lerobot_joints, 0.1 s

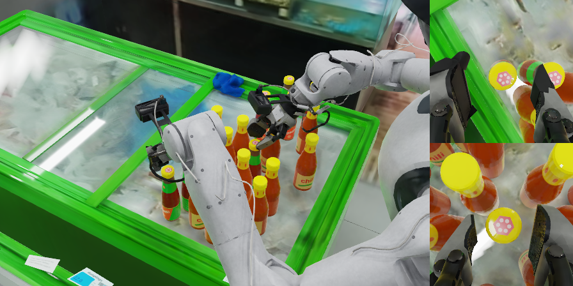R joints -25 -45 33 -122 -25 21 65, 432 -39 245, 50 52 -70, 72 -69 0, 48. L joints 29 -61 -60 -92 38 2 -81, 580 156 288, 57 -34 -75, -52 -86 0, 50. Camera 124 732 998, 36 -64 -68, -87 -49 0
{"right_j1.pos": -25.0, "right_j2.pos": -44.8, "right_j3.pos": 33.2, "right_j4.pos": -122.5, "right_j5.pos": -24.8, "right_j6.pos": 21.0, "right_j7.pos": 65.4, "right_grip.pos": 40, "left_j1.pos": 28.7, "left_j2.pos": -61.0, "left_j3.pos": -60.3, "left_j4.pos": -92.3, "left_j5.pos": 38.3, "left_j6.pos": 1.5, "left_j7.pos": -81.2, "left_grip.pos": 41}

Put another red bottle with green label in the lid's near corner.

{"right_j1.pos": -26.8, "right_j2.pos": -44.3, "right_j3.pos": 32.1, "right_j4.pos": -122.3, "right_j5.pos": -25.7, "right_j6.pos": 20.4, "right_j7.pos": 63.7, "right_grip.pos": 41, "left_j1.pos": 28.7, "left_j2.pos": -61.0, "left_j3.pos": -60.3, "left_j4.pos": -92.3, "left_j5.pos": 38.3, "left_j6.pos": 1.5, "left_j7.pos": -81.2, "left_grip.pos": 40}
